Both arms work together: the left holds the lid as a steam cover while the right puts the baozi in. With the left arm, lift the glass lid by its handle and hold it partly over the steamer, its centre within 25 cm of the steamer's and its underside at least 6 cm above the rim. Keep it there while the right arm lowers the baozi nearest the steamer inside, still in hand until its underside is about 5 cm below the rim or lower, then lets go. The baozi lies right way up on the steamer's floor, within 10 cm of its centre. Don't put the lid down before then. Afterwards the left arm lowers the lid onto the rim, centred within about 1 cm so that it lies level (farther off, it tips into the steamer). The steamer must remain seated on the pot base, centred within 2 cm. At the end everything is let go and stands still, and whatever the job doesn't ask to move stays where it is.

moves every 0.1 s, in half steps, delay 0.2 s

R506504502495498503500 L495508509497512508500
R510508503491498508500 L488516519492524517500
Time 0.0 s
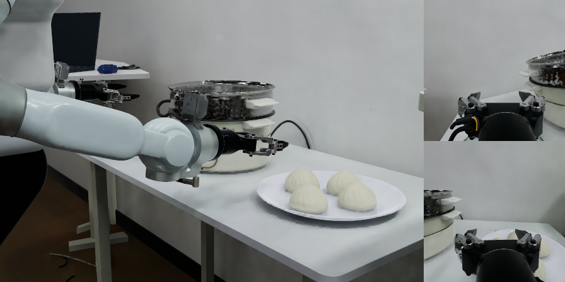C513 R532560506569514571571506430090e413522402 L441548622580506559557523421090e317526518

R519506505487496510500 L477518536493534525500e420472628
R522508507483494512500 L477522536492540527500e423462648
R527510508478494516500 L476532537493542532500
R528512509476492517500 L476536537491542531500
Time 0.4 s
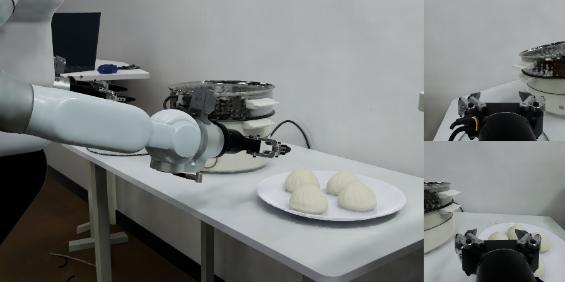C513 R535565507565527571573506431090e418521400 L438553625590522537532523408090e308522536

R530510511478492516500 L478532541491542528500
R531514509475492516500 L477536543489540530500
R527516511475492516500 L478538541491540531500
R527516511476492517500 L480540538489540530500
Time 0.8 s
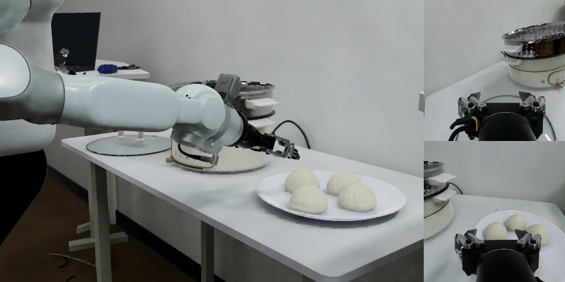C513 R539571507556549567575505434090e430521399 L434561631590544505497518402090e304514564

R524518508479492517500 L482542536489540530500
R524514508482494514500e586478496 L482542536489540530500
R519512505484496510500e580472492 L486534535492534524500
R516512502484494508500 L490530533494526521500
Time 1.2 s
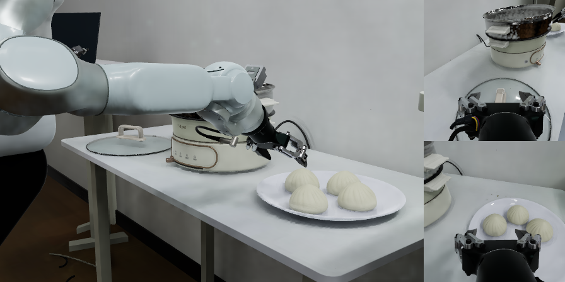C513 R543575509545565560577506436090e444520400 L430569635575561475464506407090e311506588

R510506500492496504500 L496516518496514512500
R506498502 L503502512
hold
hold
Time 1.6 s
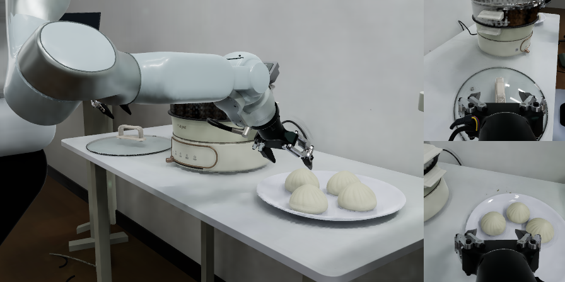C513 R544576509542571557578504438090e453517399 L429572639566566464453499412090e320505599

hold
hold
R512512520 L511512489501498498489
R526524541 L524522478501498498489
R534536554e550512539 L532532469498498499480
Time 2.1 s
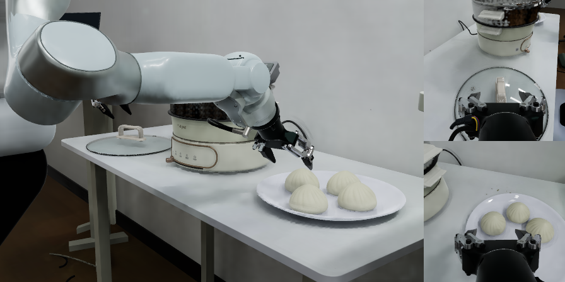C513 R545578510541571557578504438090e455518401 L430573639566566466454500411087e321506599

R534542554e553506539 L537534473498498499486
R527548537 L534528479500498500480e517514501
R520544526 L529524485500500500486e518508504
R509538517 L521518489500500500480
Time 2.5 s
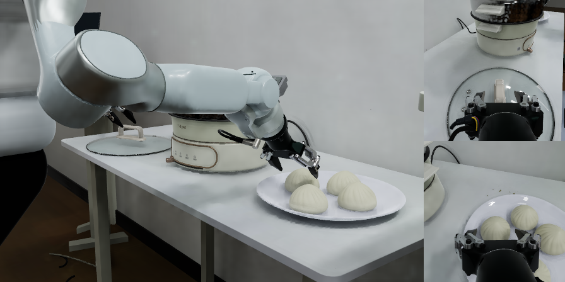C513 R551586519542571557578504438090e462520407 L436580634567566466455500411065e323509597

R503530512e522492507 L518514494500500500486
R502514507500500500460e520488498 L508508496500500500460
R504504498497500498460 L504502498500500500460
R506498499498500499460 L503500500500500500463
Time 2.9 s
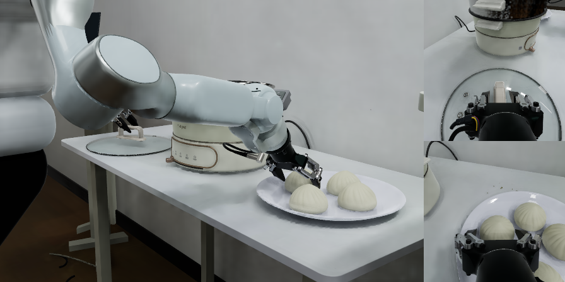C513 R552592522541571557578505438080e465521410 L439582633567566466455500411037e325510598

R499500502500500500460 L502500501500500500480
R499498502500500500460 L500500500498500499480
R500498500500500500460 L500500500498498499480
hold
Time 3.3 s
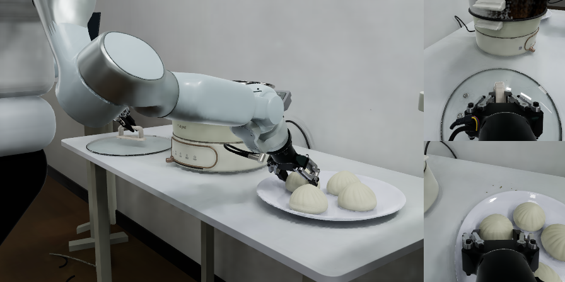C513 R553592522542571557578504438070e466520410 L439582633567566466454500411020e325511598

hold
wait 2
R500478500 L501482498
R500458500 L500464500
R503422502501498498490 L495430506501504498490
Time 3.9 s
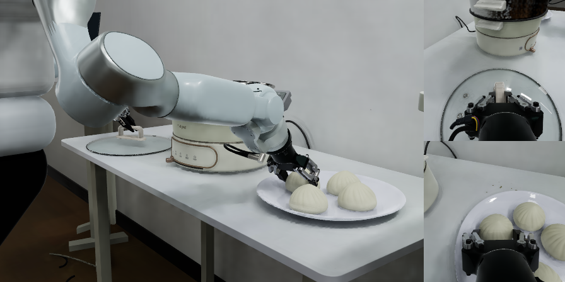C513 R552591521541571557578504438070e466519409 L439582632567566466456499410020e324509598

R503400502501496498490e535448464 L495400513
R503374510501494496490e549434460 L492378517504504498490
R500366510497490495490 L492368514504506498490
R491362531501490496490 L499362512502508497490
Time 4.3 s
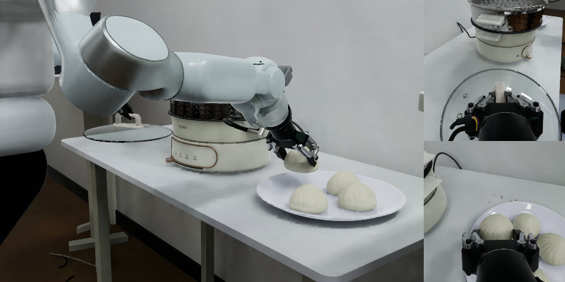C513 R551574522539572558579505439070e472511405 L437567633566567464454497411020e320503600

R489368537498490496490 L503364510502508497490e484430533
R477380556497490495490e588382500 L516364505504506495490e492430537
R473384567498490493490 L523366503504506498490
R461402589499490494490 L543374490503508500490
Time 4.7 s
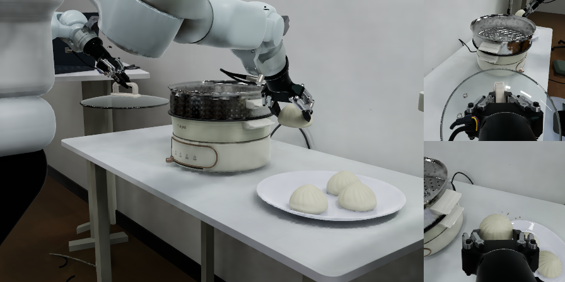C513 R546550530536572560582506444070e486493402 L437541635565566462451498413020e318493606

R457416601501490493490 L560376488502508497490
R446438618501488496490 L582390480504508495490e555484540
R440450626502488497490 L596406471504506495490e571488543
R436468630504488498490 L608430465504506495490
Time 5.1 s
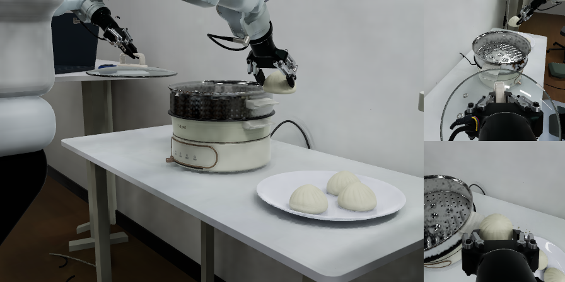C513 R537536548533572561585504448070e499483412 L447520632562567459448497415020e326488613

R432482632503490500490 L616444461502508494490
R431494624503490500490e537514615 L612462461501508496490
R432496620503488500490e528508611 L603472466501506498490e586488526
R451498589500492500490 L578482475e558476523
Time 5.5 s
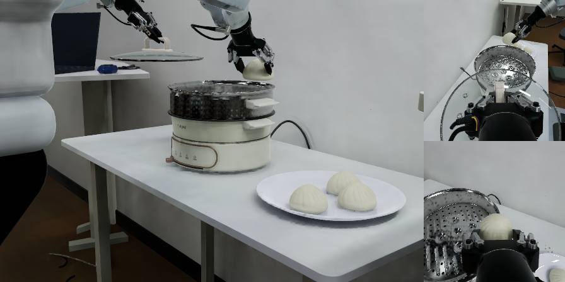C513 R525533571530571564588504453070e508484431 L468511625561567458444499417020e342489619

R463496570 L558486484501504498490
R480496538e509488537 L529488495
R491498515e507484513 L511490499
R503496502 L502490504
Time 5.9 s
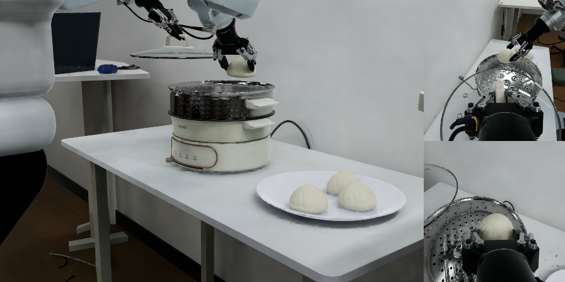C513 R517533584527571565590505457070e511485445 L480510620560567456442498418020e353489622

R504498501 L500490503
L500490503e495490503
L502490501
L502490504
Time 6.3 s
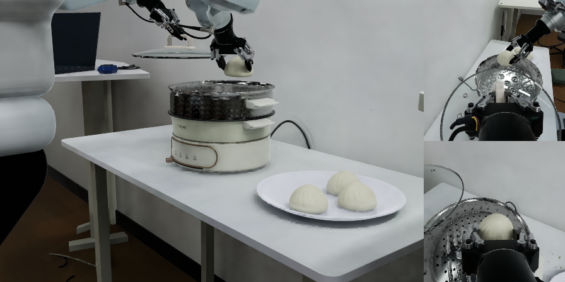C513 R517532585528571565590504457070e512483446 L480510620560566456442498418020e354488622

L502488504
L500488503
L500488503
L500490503
L502490501
L500490503
R495520516 L500490503
R488538531 L500490503
R478564538e504502541 L500490503
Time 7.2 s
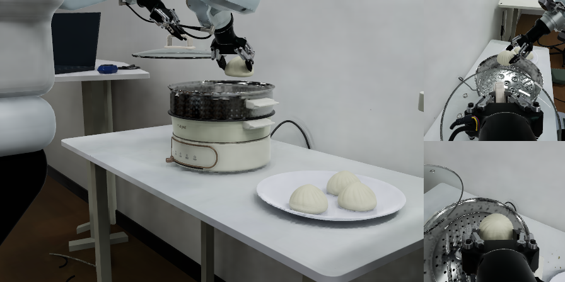C513 R518533586529570565590504456070e512484448 L481510621560567456442498418020e354488622

R476574537e502498542 L500490503
R486572525 L502490501
R489564517 L502492501
R491558508 L500494500
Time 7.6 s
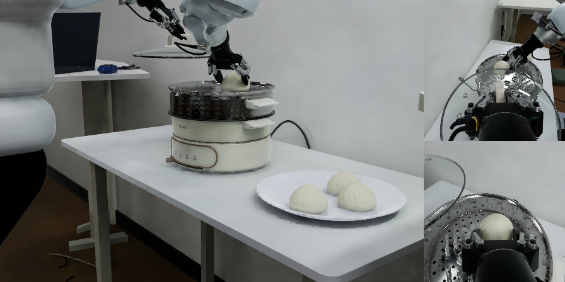C513 R515545593529570565590504456070e512485454 L481510621560566456442499418020e354488622

R492552504e502494514 L500496500
R494536501e507484511
R498522499
R500510500500498500521
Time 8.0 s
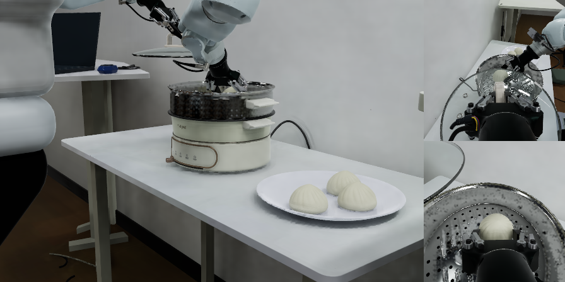C513 R514555594528571565590504456069e511486457 L481510621561566456442499418020e354487622

R498508499500498500521
R501504498500500500518
R501504498500500500506e505488504
Re505488504
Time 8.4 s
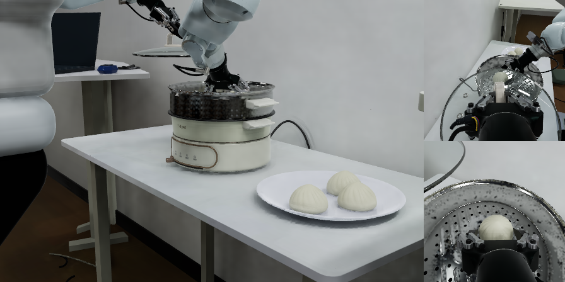C513 R514556594528571565590504457088e512485458 L481509621561566456442499418020e354487622

hold
hold
hold
hold
